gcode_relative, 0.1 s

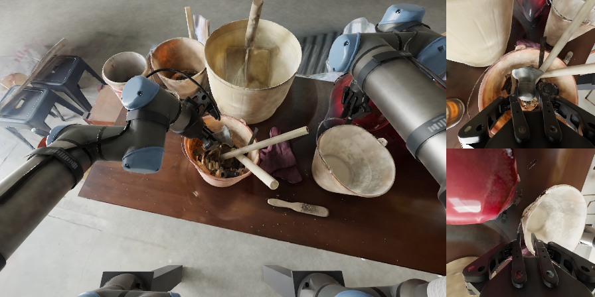R 545 -421 203, -28 -2 -96, -96 -3 28, 27. L 472 25 190, 11 -49 -86, -87 -47 15, 41. Camera 151 1 790, 43 -1 -90, 0 -100 0

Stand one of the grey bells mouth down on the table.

T1 G91 G1 X0.0 Y0.0 Z0.0 A0.0 B0.0 C0.0 S27.4
T2 G91 G1 X0.8 Y20.3 Z15.8 A1.2 B2.9 C5.1 S2.0
